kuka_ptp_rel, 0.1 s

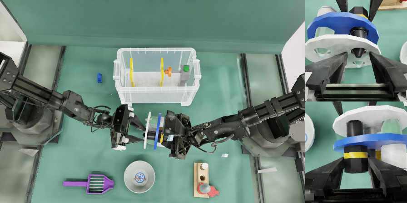R joints 17 -2 37 -40 22 56, -66 -54 98, 7 62 -78, 99 -11 1, 36. L joints -8 4 47 -2 -20 1, -57 27 107, -9 -85 -51, -100 10 1, 35. Camera -281 -12 924, 40 1 -92, 5 -100 1

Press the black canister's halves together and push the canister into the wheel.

R: PTP_REL {A1 0.46, A2 -0.62, A3 0.90, A4 0.17, A5 0.39, A6 -0.02}
R: GRIP(0.0)
L: PTP_REL {A1 0.01, A2 0.03, A3 0.05, A4 0.03, A5 -0.10, A6 -0.03}
L: GRIP(33.7)
